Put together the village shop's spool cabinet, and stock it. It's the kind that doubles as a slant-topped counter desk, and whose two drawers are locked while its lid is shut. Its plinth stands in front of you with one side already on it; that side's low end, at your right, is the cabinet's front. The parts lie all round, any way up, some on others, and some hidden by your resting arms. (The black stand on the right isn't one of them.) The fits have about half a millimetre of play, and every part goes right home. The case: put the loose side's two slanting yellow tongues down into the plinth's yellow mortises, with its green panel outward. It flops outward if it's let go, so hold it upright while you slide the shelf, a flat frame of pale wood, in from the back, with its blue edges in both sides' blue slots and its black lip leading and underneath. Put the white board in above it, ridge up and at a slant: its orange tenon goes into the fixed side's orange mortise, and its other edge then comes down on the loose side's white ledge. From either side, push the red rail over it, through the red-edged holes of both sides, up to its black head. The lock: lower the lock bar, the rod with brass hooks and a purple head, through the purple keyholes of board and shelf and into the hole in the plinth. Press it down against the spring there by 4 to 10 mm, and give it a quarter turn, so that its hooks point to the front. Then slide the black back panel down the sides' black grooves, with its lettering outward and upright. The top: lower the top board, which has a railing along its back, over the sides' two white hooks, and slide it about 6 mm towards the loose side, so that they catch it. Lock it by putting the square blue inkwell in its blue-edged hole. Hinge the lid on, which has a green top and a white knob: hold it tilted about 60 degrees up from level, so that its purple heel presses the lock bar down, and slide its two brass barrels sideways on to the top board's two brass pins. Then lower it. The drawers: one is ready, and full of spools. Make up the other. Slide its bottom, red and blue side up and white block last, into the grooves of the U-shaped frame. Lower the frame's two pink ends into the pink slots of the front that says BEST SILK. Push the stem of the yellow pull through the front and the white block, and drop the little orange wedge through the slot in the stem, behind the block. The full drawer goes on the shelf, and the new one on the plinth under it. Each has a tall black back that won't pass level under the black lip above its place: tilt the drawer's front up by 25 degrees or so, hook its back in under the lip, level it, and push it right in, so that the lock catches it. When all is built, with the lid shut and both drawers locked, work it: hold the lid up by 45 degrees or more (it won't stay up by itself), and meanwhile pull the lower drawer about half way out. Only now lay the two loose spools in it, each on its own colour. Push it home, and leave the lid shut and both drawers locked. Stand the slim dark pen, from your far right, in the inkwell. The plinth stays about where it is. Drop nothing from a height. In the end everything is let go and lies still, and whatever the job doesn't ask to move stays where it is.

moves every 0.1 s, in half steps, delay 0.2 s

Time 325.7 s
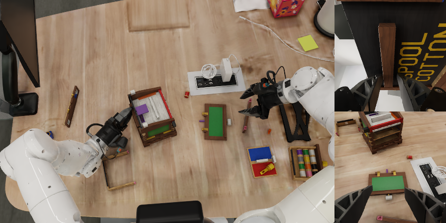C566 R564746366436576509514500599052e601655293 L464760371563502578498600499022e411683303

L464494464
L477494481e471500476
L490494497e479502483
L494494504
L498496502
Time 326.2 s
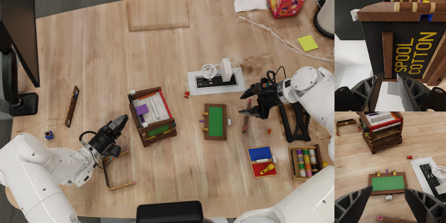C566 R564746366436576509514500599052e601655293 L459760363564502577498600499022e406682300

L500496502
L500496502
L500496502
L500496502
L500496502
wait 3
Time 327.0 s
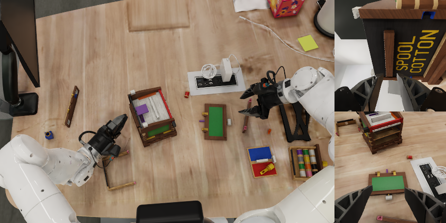C566 R564746366436576509514500599052e601655293 L458759363563502578498600499022e404681297

L462476500479482481500
L426454499460464461500
L400454500455454455500
L392464501455454455500
L388476501455454455500
L390478503457452455500
L394482503457454453500
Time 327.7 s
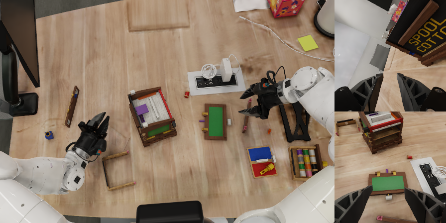C566 R564746366436576509514500599052e601655293 L437755362538519591536587467022e394670284

L396482503459454453500
L397488506461454455500
L401496508459456455500
L409520508459456457500
L417540509458456459500
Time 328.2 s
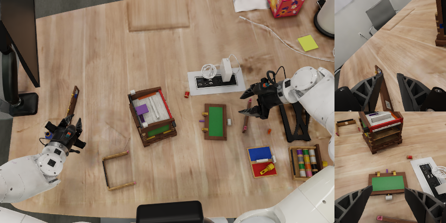C566 R564746366436576509514500599052e601655293 L410758360512550586581545462022e388658268

L445562507460462461500
L461570510464466466500
L481562509475478476500
L491548509487488489500
L498530504492496497500
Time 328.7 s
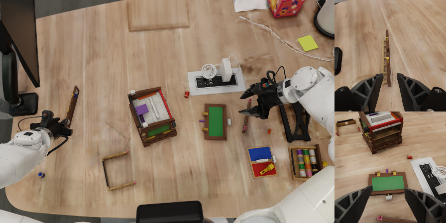C566 R564746366436576509514500599052e601655293 L395769363507574567599504485022e387661267

L500512500
hold
hold
hold
L503518520
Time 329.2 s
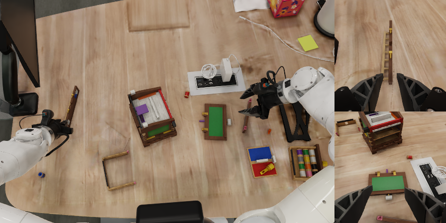C566 R564746366436576509514500599052e601655293 L394774363507577564599500489022e388665272

L506538538
L506550534
L506552524
L505538518
L503528514
L501516508500502500477
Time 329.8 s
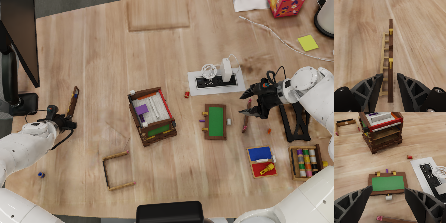C566 R564746366436576509514500599052e601655293 L395782372507576564599500489022e391669281

L502508502500500500477
L500502500500500500490
L500502500500500500493
L500502498500500500493
L500502498500500500493
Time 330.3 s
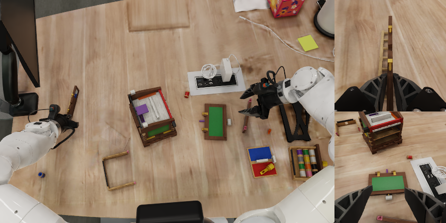C566 R564746366436576509514500599052e601655294 L395784373507576564599500488008e393670284

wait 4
R462506472485502509506 L502466498494508506493
R423512443473502520506 L504432496487514511493
R402516428466500526500 L512394505478534525493
R404518428466500526500 L519374509468552534493
R404518428466500526500 L527362514466562534493
R404518428466500524500 L527364514468564532493
R404518428464500524500 L532372506468566528493
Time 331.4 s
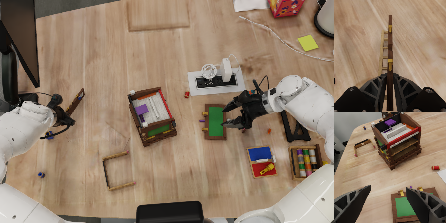C566 R545749352423564494514526595058e600658296 L399767369508591541590511458008e397656283

R404518428464500526500 L540378501468568524493
R404520428466500526500 L559394490471568518493
R405520426464500526500 L575410483473568514493
R414518432468500524500 L590432474475570508493
R422516439471500520500 L598446472480570505493
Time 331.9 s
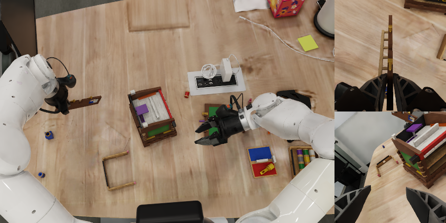C566 R521752336411540479506556583058e597666302 L410740364505600507547503412008e415640290

R439514458479500513500 L602462464482570503493
R454512471487500509500 L607472461484570499493
R477504487496500506500 L609482459488570497493
R492502494e479492513 L607488459492570496493e551472493
Re477484515 L609492457496570496493e551470489
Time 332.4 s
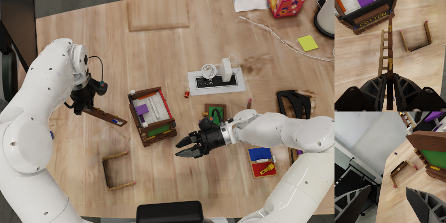C566 R506755326406524474498570572058e593674307 L433731356502599488491488401008e427634292

L607494459500570496493
L607498459502570496493
L607502459504568496493
L607508457508568499493
Re483488509 L607512457510570501493
